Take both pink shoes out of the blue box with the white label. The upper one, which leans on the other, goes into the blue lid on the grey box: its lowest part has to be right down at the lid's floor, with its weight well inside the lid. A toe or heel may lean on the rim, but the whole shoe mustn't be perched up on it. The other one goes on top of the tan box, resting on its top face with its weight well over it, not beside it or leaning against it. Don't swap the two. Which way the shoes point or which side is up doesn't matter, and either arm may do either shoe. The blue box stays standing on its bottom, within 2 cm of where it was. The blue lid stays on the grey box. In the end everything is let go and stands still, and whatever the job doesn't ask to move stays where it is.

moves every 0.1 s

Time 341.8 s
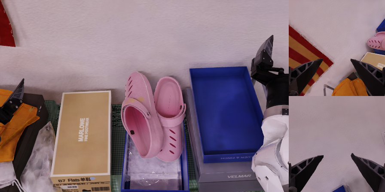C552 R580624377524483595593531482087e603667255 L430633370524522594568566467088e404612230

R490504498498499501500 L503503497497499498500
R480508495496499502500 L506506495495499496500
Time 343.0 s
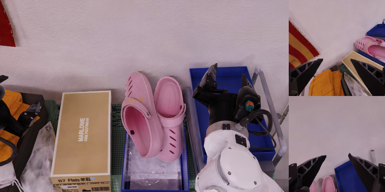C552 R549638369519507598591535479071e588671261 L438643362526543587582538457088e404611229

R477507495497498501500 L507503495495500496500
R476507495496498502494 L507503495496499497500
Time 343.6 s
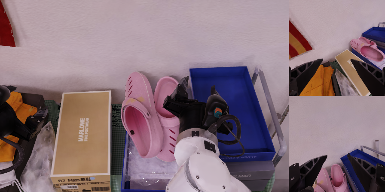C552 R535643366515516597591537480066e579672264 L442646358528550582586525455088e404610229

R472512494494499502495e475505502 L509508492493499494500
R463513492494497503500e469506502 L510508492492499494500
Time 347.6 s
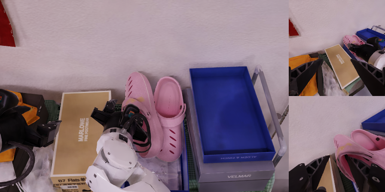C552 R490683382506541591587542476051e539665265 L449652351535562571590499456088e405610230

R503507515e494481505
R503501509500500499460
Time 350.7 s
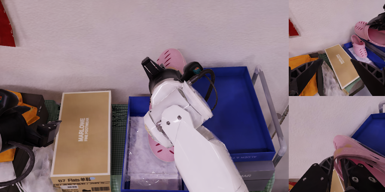C552 R514652384496551586564567463014e556657271 L449652351535562571590499456088e405610230

R533499503497503513490 L515505507501497500500
R533500503497503512490 L518507505
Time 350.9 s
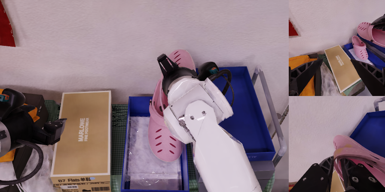C552 R522652384492553584555573460014e560659271 L453653353533561572591499459088e406609232

R530499502497503511490 L524508507501498500488
R530500502497503512490 L529510511502496500488
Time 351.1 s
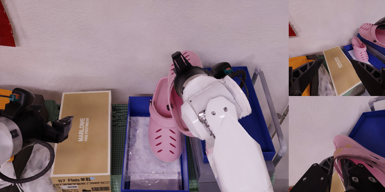C552 R528652385489554583548576457014e563660271 L457654355531560574592499462080e408608235

R533500503497503512490 L535514511501496500493
R533500503497503512490 L535514512501496500490
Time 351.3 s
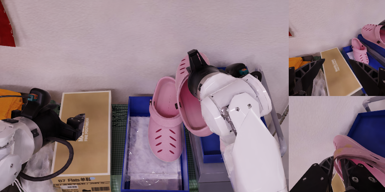C552 R534652385485555582541579454014e565660271 L464657358529559576594499465075e411607239

R532499503497503512490 L535514512501496500491
R532500503497503512490 L535514511501496500495
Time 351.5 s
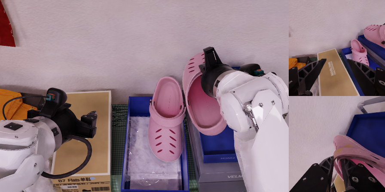C552 R539652385483555582535581453014e567661271 L469658360527558577595499468069e414606242

R520501502498503507490 L523510506
R521502502498503507490 L523509507500498500491
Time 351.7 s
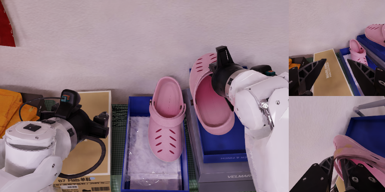C552 R545652386481555581527582450014e570661270 L475661362525558578596499470066e419606246

R524502502497502510490 L527509512501496499491
R534503503496503512490 L535513512501496500495
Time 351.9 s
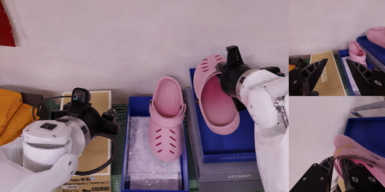C552 R550653386478556580520583448014e571660270 L481662365522557579597498474060e423606250

R521502502498502507490 L522510507
R512508501499501504490 L523509507501498500491
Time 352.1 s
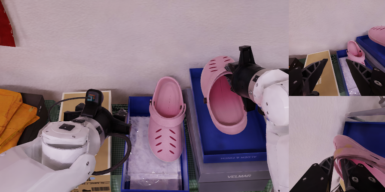C552 R554653387476556579516583446014e573661270 L485664366521556580597499476058e427606254

R508518501499501504490 L526509512502496499491
R512524501499501504490 L535514511501496500495
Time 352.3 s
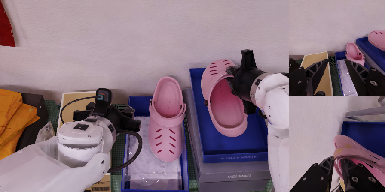C552 R556658387475556579513583446014e574662269 L491666369518555581598498479052e431607257

R507515500e509508496 L522510507
R503513500e507507496 L522511508501499500491
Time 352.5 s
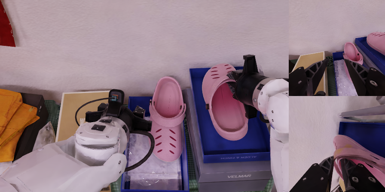C552 R557660387474556579512583445014e575664268 L495668370518555582598499480052e435607260

R501515500 L523514513502497499491
R500520500 L528519512501497500495
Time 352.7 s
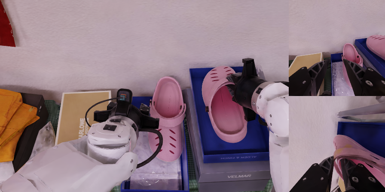C552 R557664387474556579512583446014e576666268 L500671373515553583599498483044e440610263

R500513500 L520514507
R500507500 L515513506
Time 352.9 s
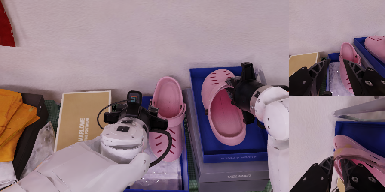C552 R557666387474556579512583445014e576668267 L504673375515553583599498484043e444612266

R500504500 L510513508500499499500
R500505500 L510514507
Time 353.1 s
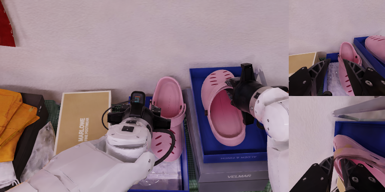C552 R557667387474556579512583445014e576668267 L505676376514554583599498484043e447614267

R500504500 L509511505
R500503500 L507508504
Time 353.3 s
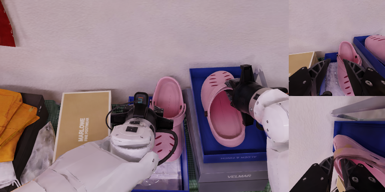C552 R557668387474556579512583445014e576669266 L507678377514554583599498484043e448615268

L506506503
R500502500 L505505503501499500500
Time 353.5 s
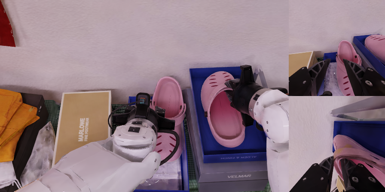C552 R557668387474556579512583445014e576669266 L508679378514553583599498485043e450616269

R500502501 L505505503
R500502501 L504506503
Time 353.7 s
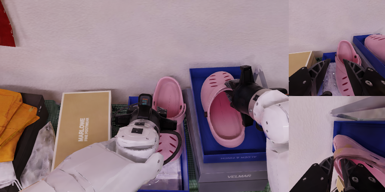C552 R557669387474556579512583446014e576669266 L509680378514553583599498485043e450617269

R500502500 L504505504
L503503503
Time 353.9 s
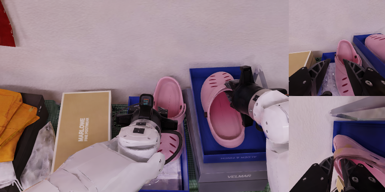C552 R557669387474556579512583445014e576669266 L510681379514553584599498485043e452618270

hold
hold
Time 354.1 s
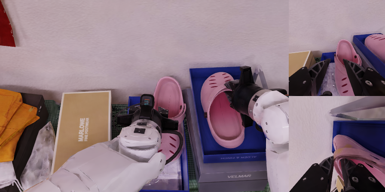C552 R557669387474556579512583445014e576669266 L510682379514553584599498485043e452618270

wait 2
R500500500500500500530
R500500500500500500530
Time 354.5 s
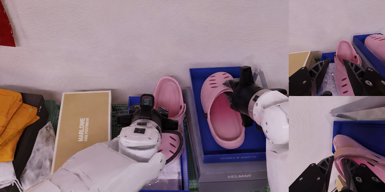C552 R557669387474556579512583446030e576669266 L510682379514553584599498485043e452618270

R500500500500500500522
hold
